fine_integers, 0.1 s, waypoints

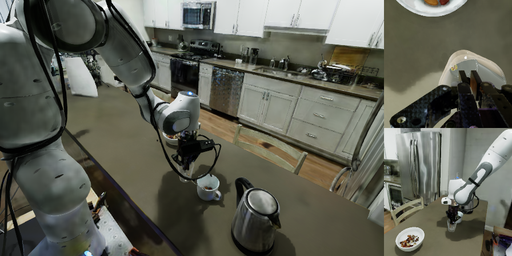R 448 -6 66, -1 0 -100, -95 32 1, 10. Camera -9 -469 641, 63 60 -49, 70 -71 3
44756,-556,6622,18328,-25482,-97,1022

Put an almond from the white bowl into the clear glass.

44612,-384,5745,18390,-25481,-16,0
